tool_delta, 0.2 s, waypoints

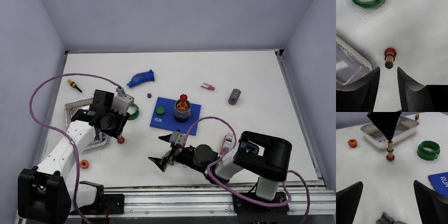R -39 858 335, -91 0 41, 41 -1 91, 85. L -193 863 411, 22 87 43, 88 1 -47, 29. Camera 969, 0 87 50, 100 -1 0

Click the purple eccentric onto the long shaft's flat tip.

R500500500500500500501 L502501493500500500501
